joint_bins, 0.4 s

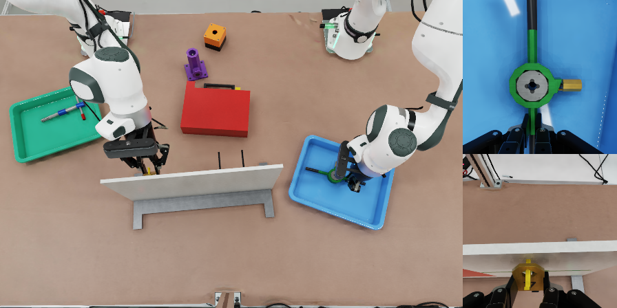R joints -3 16 32 -117 -46 154 60, 617 -209 225, 51 5 -86, 8 -100 0, 34. L joints 5 31 -13 -118 13 148 89, 588 444 20, 0 0 -100, -96 28 0, 11. Camera 850 35 1043, -33 -1 -94, 0 100 -1

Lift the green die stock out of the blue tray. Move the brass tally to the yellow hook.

126 119 131 122 136 129 124 149 137 106 117 122 109 114 121 0
